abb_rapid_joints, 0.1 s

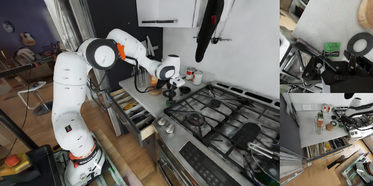R joints -1 24 -6 -106 4 131 48, 638 -80 25, 0 0 -100, 85 53 0, 82. Camera 43 -478 593, 50 66 -57, 75 -66 -10
MoveAbsJ [-1.3,24.3,-6.4,-105.6,4.0,131.1,47.5], vmax, fine, tool0;
g_MoveTo 81.8;

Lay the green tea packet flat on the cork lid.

MoveAbsJ [-1.4,24.7,-6.3,-106.7,4.1,132.7,47.0], vmax, fine, tool0;
g_MoveTo 82.2;
